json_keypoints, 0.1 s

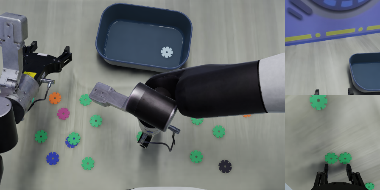R 291 -15 32, 0 0 -100, 87 -50 0, 43. L 462 216 156, 81 -14 -57, -17 -98 -1, 69. Camera 149 2 858, 28 0 -96, -1 -100 -1
{"right": {"points": [290.7, -14.7, 151.6, 263.3, 0.6, 31.5, 318.2, -30.8, 31.6]}, "left": {"points": [365.4, 232.4, 225.3, 454.5, 171.9, 156.1, 470.0, 259.9, 156.8]}}

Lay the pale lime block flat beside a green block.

{"right": {"points": [307.2, -45.5, 158.8, 280.2, -30.1, 38.6, 335.2, -61.8, 39.0]}}
